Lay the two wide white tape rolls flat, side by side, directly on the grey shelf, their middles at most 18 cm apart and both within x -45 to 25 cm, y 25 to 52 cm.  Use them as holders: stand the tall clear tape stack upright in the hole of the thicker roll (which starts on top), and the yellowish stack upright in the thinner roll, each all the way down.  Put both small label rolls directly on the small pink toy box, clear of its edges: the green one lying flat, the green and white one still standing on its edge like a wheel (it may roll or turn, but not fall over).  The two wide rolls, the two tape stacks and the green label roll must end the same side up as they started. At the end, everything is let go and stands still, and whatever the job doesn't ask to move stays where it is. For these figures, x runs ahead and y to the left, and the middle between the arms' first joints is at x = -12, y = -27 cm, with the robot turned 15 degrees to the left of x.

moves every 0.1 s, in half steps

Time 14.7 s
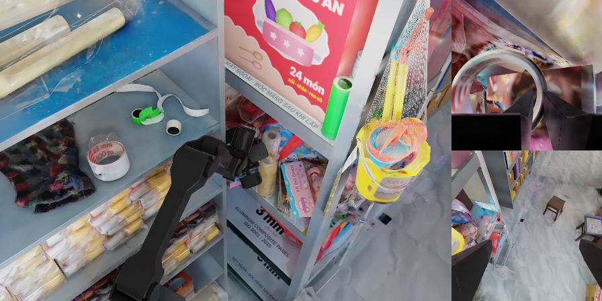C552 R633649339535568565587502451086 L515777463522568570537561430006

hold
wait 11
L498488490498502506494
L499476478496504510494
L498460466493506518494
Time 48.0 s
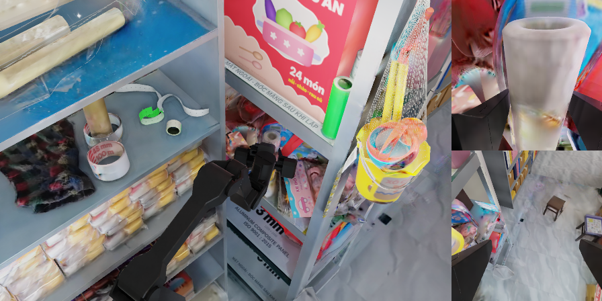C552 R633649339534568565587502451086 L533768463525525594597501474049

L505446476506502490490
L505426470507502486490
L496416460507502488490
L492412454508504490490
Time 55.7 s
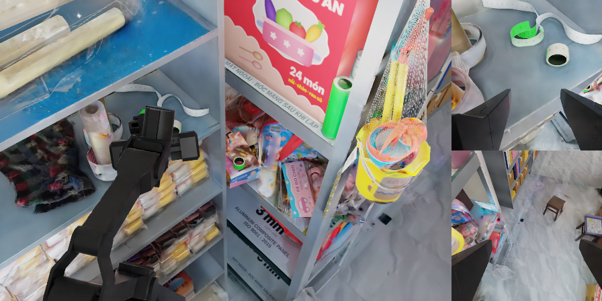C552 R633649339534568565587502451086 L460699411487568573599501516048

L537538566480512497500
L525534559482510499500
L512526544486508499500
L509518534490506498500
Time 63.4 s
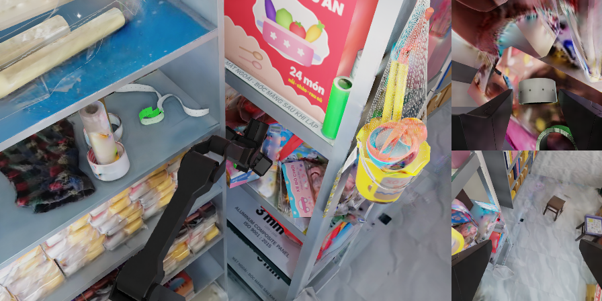C552 R633649339534568565587502451086 L511777469494572569578546458044

L527452483504516502500
L533454477506516500500
L533460475508514498500
L525472475508510498500
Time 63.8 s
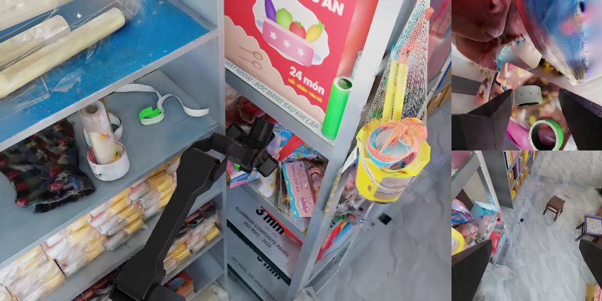C552 R633649339534568565587502451086 L517769465502569572574548452044

L519480479508506496500
L510488490
L504494498
L500496502
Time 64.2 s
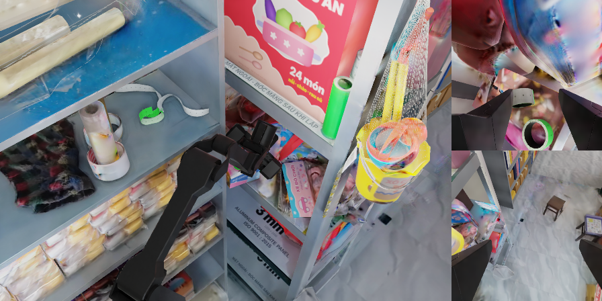C552 R633649339534568565587502451086 L520767462505567574573548451044

hold
hold
hold
hold
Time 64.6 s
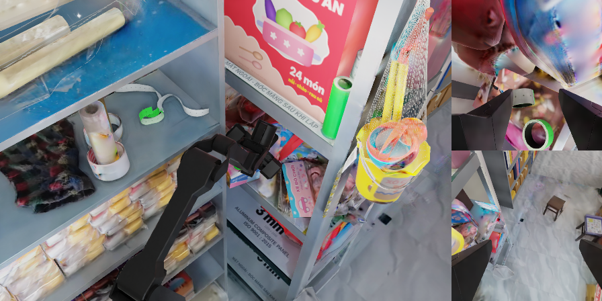C552 R633649339534568565587502451086 L520766462505567574573548451044

hold
hold
hold
hold
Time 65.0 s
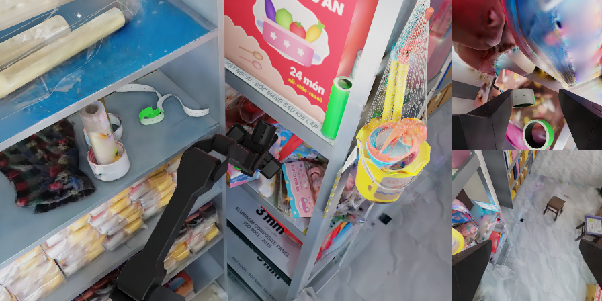C552 R633649339534568565587502451086 L520766462505567574573548451044

hold
hold
hold
hold
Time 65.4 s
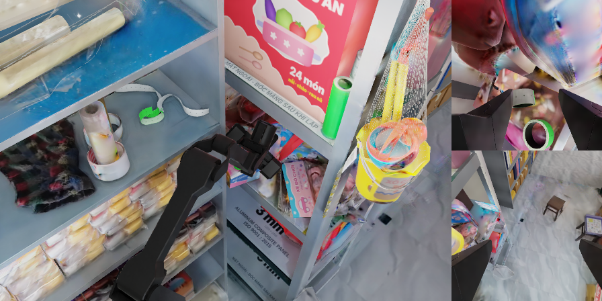C552 R633649339534568565587502451086 L520766462505567574573548451044

done
